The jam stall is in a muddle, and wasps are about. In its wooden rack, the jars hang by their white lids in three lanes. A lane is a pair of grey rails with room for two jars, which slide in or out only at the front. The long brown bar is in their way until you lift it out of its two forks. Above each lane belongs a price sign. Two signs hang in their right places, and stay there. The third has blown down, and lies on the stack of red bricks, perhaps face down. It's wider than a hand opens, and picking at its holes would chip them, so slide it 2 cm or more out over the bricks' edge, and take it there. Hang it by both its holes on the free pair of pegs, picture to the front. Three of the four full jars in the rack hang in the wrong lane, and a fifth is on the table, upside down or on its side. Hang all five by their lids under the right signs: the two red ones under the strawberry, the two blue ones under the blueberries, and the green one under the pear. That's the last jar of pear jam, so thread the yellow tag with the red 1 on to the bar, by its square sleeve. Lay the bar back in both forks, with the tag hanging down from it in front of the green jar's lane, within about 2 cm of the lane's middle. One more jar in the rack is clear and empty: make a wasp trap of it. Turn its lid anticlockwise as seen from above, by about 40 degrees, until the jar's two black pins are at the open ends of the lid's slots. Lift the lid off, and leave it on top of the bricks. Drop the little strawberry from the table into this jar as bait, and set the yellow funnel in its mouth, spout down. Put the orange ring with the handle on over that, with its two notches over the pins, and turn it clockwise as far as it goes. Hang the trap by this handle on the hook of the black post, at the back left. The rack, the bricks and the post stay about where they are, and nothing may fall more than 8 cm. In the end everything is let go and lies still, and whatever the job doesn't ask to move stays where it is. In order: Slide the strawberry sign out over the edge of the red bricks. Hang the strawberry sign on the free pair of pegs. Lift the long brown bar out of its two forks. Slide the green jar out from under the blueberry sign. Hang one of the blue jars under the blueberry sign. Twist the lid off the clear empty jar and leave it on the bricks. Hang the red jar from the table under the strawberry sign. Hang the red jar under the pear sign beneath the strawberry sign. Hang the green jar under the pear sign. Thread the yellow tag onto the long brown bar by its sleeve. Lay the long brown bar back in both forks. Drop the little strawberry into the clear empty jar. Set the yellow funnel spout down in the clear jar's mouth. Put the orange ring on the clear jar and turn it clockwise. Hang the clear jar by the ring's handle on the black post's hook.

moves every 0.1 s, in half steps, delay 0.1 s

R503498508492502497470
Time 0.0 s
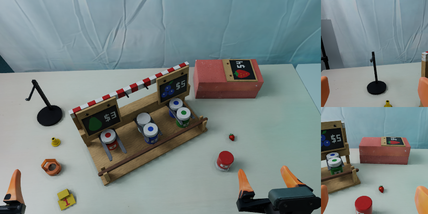C553 R557637309492520598600504507100 L408627301489498599598514511100

R507496516484504495470
R511482543475506488483
R514466565471506484500
R510464557483504487500
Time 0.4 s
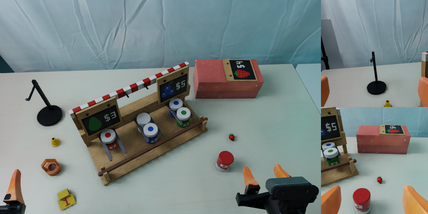C553 R558639312495534594600503505071 L408627301489498599598514511100

R508464563487502487500
R507470573487502487500
R506468587485502487500
R506472565493502492500
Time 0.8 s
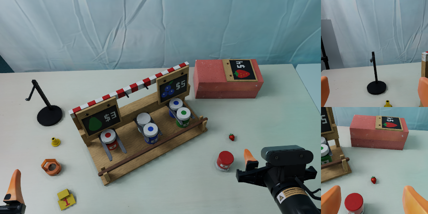C553 R559636322498546589600497503071 L408627301489498599598514511100

R504476566494502494500
R501480576492500494500
R500480592493500492500
R500480568496500494500
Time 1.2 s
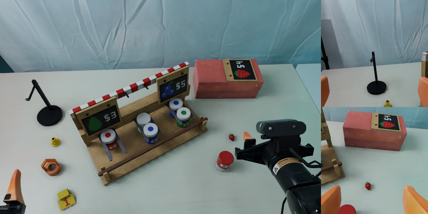C553 R560634333502553585600493502071 L408627301489498599598514511100

R500484568498500496500
R499490576496500496500
R498488592496498496500
R498490568
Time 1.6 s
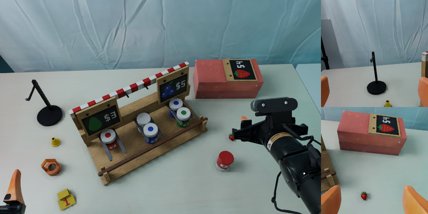C553 R561634344504557582599490502071 L408627301489498599598514511100

R498492568500498496500
R501496576500500496500
R502498592498500496500
R500494566
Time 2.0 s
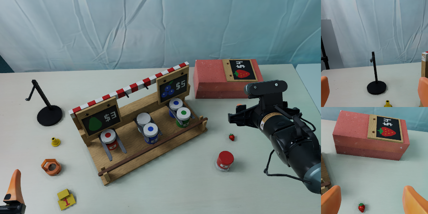C553 R561636356505560580599488503071 L408627301489498599598514511100

R500498566502500496500
R503502574502500496500
R504506590500500496500
R500500568
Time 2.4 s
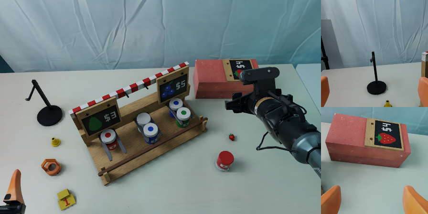C553 R561637367507562578599486502071 L408627301489498599598514511100

R502502566
R505508574502500496500
R506514589
R506506565
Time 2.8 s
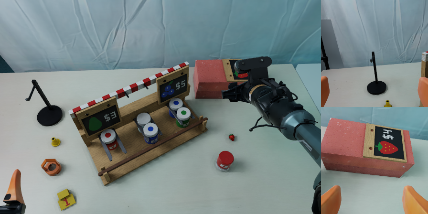C553 R561640378508563577599485503071 L408627301489498599598514511100

R506508565504500496500
R507510573
R508514587504502496500
R508518587
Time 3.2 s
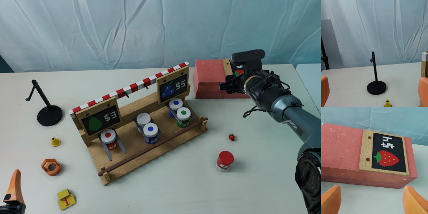C553 R562644389509563577598483503071 L408627301489498599598514511100

R509516577504502496500
R510514563504502496500
R511512551
R511508543
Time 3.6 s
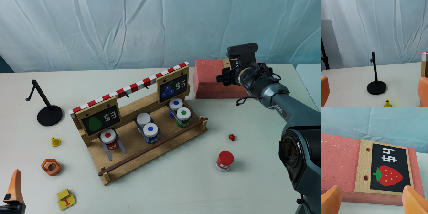C553 R562649401510562578598481502071 L408627301489498599598514511100

R510502529
R510500525502502498500
R509500523
R508500525
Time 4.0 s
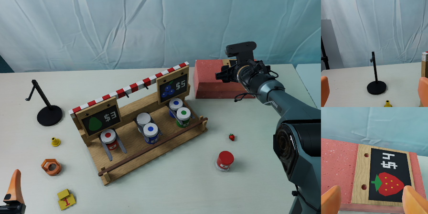C553 R563650405511561578598481501071 L408627301489498599598514511100

R509500523502502498500
R509500523
R509500521
R509498519504502496500
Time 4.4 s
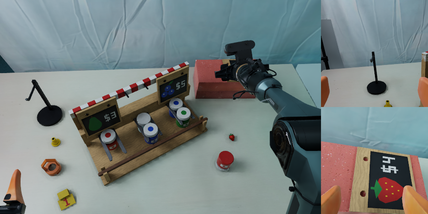C553 R563651407511561578598481501071 L408627301489498599598514511100

R507496512
R507494508
R504492506
R502492506
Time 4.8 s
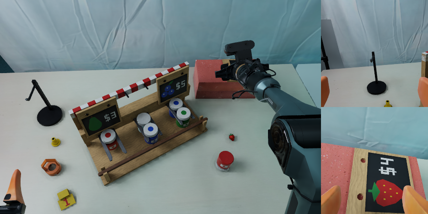C553 R564652408513561579598479500071 L408627301489498599598514511100

R502492506
R502494506
R502496504
hold
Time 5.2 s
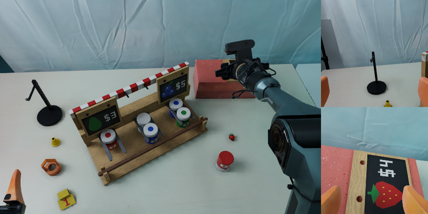C553 R564651409513560579598479500071 L408627301489498599598514511100

hold
hold
R499510516
R500522532
R499532540
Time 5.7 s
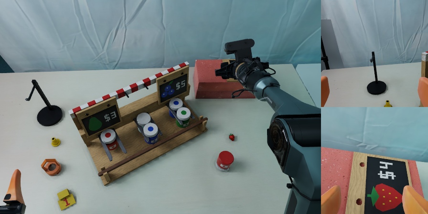C553 R564652411513559580598479500071 L408627301489498599598514511100

R500532538
R500528532
R500522524
R501516518
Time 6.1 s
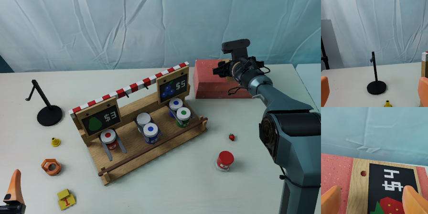C553 R564657417512559580598479500071 L408627301489498599598514511100

R503516510
R502516504
R502518502
R502518502
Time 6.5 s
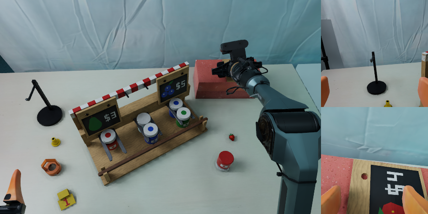C553 R564660419513560579598479500071 L408627301489498599598514511100

R502518502
R500510502
hold
hold
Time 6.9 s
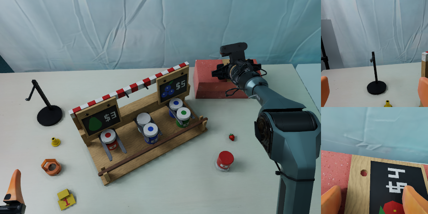C553 R564662419513560579598479500071 L408627301489498599598514511100

hold
hold
R510500501500498502500
R520502499
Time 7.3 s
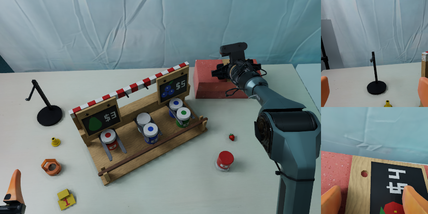C553 R564662420513560579598479500071 L408627301489498599598514511100

R534502500
R540502501
R544504501
R544502501
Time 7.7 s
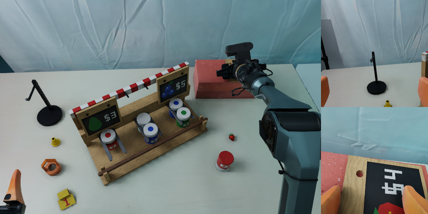C553 R569662420512560579598480500071 L408627301489498599598514511100

R530502502
R528500502
R524498504
R524498504
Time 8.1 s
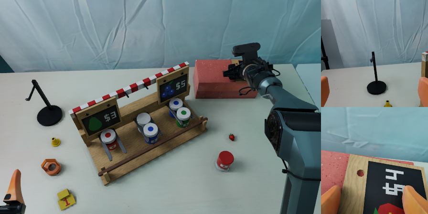C553 R575663420512560579598480500071 L408627301489498599598514511100

R520500501
R518500501
R516498503
R518498503
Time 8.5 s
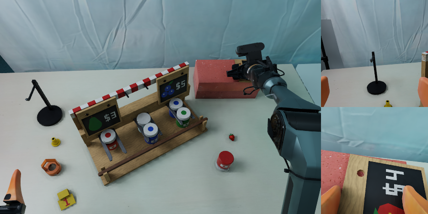C553 R578663420512560579598480501071 L408627301489498599598514511100

R520500501
R516500501
R510500501
R504498502
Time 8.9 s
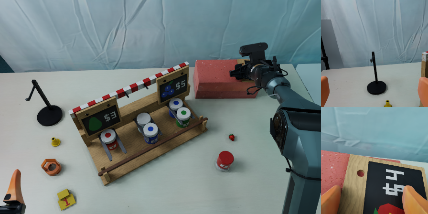C553 R580663420511560579598481501071 L408627301489498599598514511100

R502498502
hold
hold
hold
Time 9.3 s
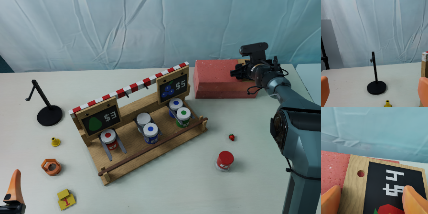C553 R580663420511560579598480501071 L408627301489498599598514511100

R498478500
R496458498
R494444470
R494432441
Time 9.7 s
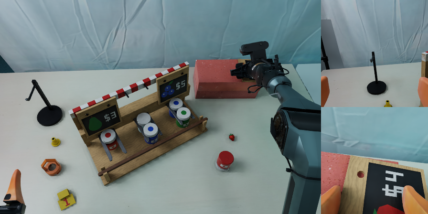C553 R580661420511561578598480501071 L408627301489498599598514511100

R509444424506498494479
R525464419511498489479
R535478426513498487488
R544484435516496475500
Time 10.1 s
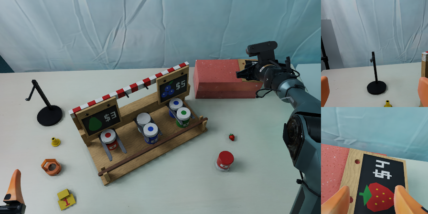C553 R583653409513558580597477501051 L408627301489498599598514511100

R550484445520492465500
R549484455519486455500
R541484461517482451500
R528484470515480449500
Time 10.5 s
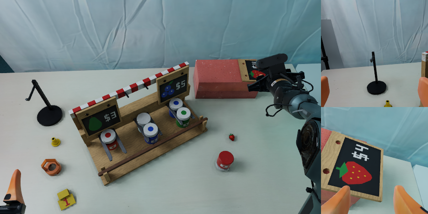C553 R591653400519549585592461502050 L408627301489498599598514511100

R520486473513478449500
R513488481509478450500
R509490483509478450500
R505494486507478450500
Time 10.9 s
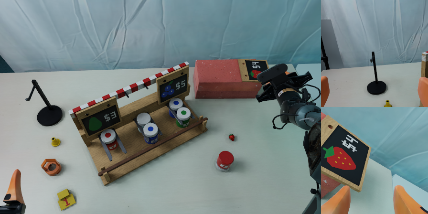C553 R596652396521538590577437508050 L408627301489498599598514511100

R503498490507478450500
R500508494505478452500
R498518494503478452500
R494522498503480452500
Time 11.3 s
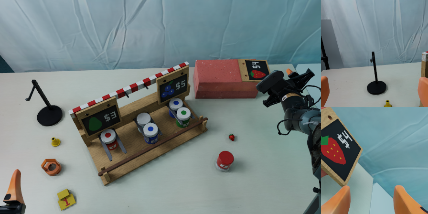C553 R599651395519527594553416513050 L408627301489498599598514511100

R492524499503478452500
R490528503505478454500
R488532505505478454500
R486534507507480460500
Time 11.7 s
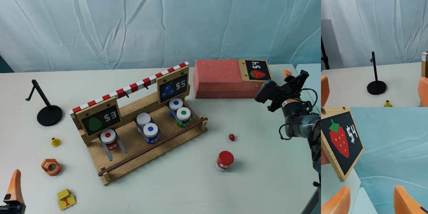C553 R599655396515520597527405515050 L408627301489498599598514511100

R486528507506482468500
R488520507508484474500
R487514509507486478500
R490506505505490486500
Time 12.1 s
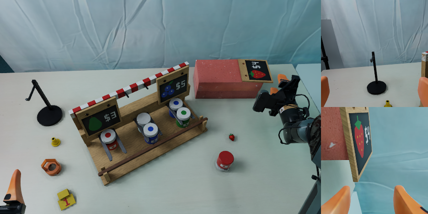C553 R598659397510516598512402515050 L408627301489498599598514511100

R488506505505492490500
R488508505505492492500
R488514505507490490500
R490512503505492492500
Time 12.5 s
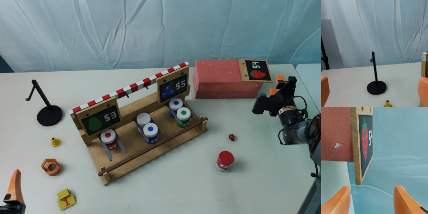C553 R597661398507513599505401513050 L408627301489498599598514511100

R490506501502494496500
R492500501
R492498501
R492498501
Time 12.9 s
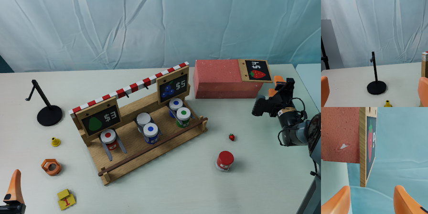C553 R597662398506512599502401512050 L408627301489498599598514511100

R492500499
R492500499
R494500500
R496500500
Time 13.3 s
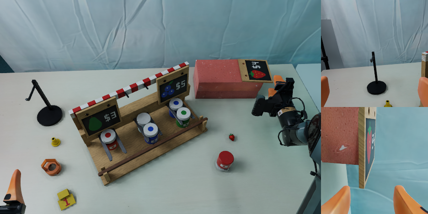C553 R597662398505512599501401511050 L408627301489498599598514511100

hold
hold
hold
R497504516
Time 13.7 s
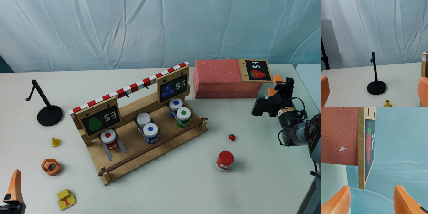C553 R597662398504511599502401511050 L408627301489498599598514511100

R496506528502500500500
R498506528
R498506526
R504506524
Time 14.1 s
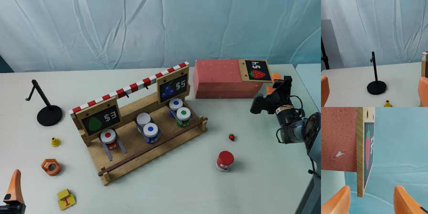C553 R596662401503510599501400510050 L408627301489498599598514511100

R507506522
R505506516
R505506516
R505506516
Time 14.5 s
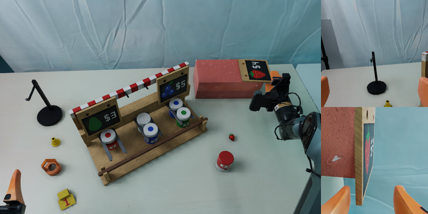C553 R596663404503510599501400510050 L408627301489498599598514511100

R507504518
R505504518
R505504512
R506504506
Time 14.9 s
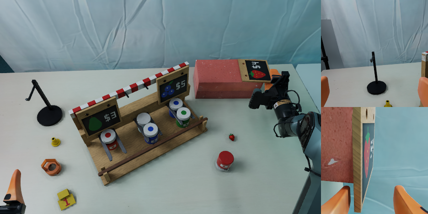C553 R596663407503510599501400510050 L408627301489498599598514511100

R506504504
R504504504
R504504502
R504504502
R504502502
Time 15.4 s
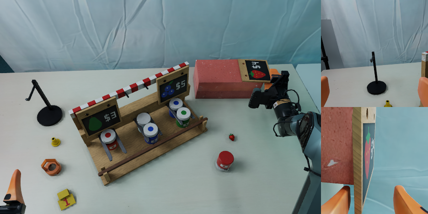C553 R596663407504510599501401510050 L408627301489498599598514511100

hold
hold
hold
hold
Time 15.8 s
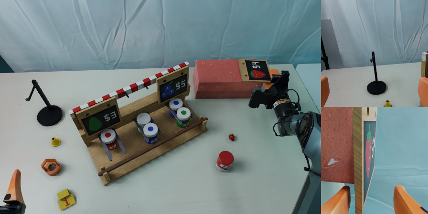C553 R596663408504511599502401511050 L408627301489498599598514511100

R500500500500498500460
R500500500500498500460
R500500500500498500464
R498500500500498500482
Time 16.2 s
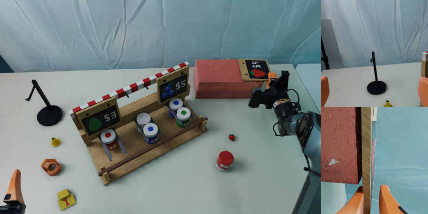C553 R596664408504511599502401511012 L408627301489498599598514511100

R498498500500498498494
R498498500502500498494
R500498500502500500494
hold
